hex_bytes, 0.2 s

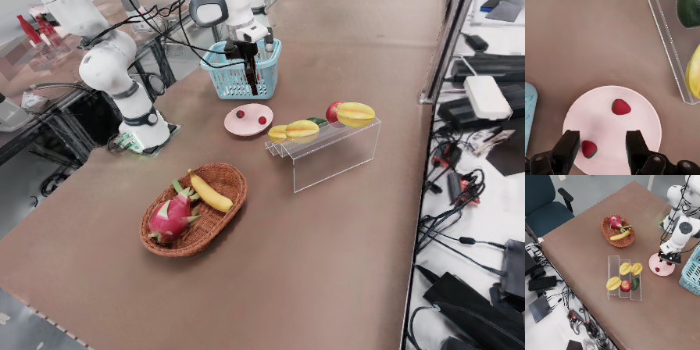R -108 548 940, 3 100 0, 2 0 -100, 49. Camera 706, -11 73 67, 99 15 0

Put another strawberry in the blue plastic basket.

82189494C8047C58E13BB
